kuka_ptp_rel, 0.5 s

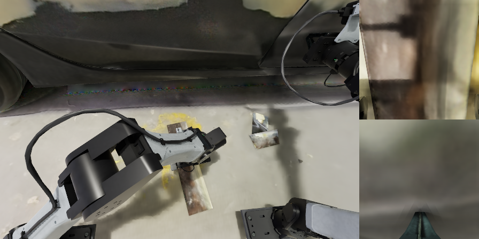R joints -19 80 56 8 -18 -4, 440 -406 391, 97 0 -26, 0 -100 -2, 0. L joints -63 143 94 -39 -9 -72, 230 -74 17, 16 3 -99, 17 -99 -1, 98. Camera 57 2 670, 47 -8 -88, -8 -100 5

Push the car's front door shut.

R: PTP_REL {A1 -1.49, A2 -5.62, A3 -5.51, A4 -0.20, A5 -1.21, A6 -0.62}
L: PTP_REL {A1 -0.09, A2 1.28, A3 0.01, A4 1.10, A5 -0.03, A6 -0.03}
